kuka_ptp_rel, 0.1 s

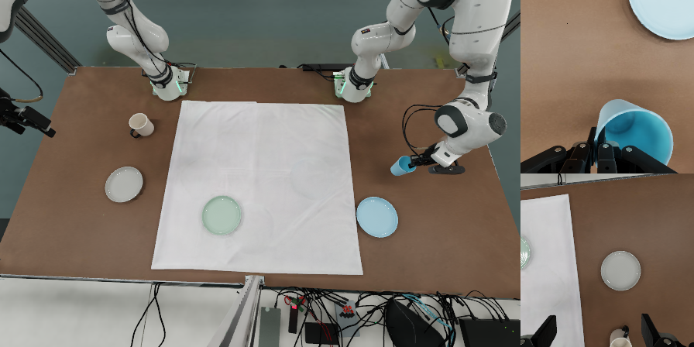R joints 0 1 -7 -82 0 89 0, 570 -591 532, 11 -2 -99, -9 -100 1, 89. L joints 11 10 10 -133 -13 140 31, 476 705 120, 1 -13 -99, 2 -99 13, 6. Camera 861 54 1068, -33 -3 -94, -3 100 -2

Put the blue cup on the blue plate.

L: PTP_REL {A1 -0.60, A2 1.43, A3 -0.44, A4 2.23, A5 -0.05, A6 -0.71, A7 -1.15}
L: GRIP(0.4)
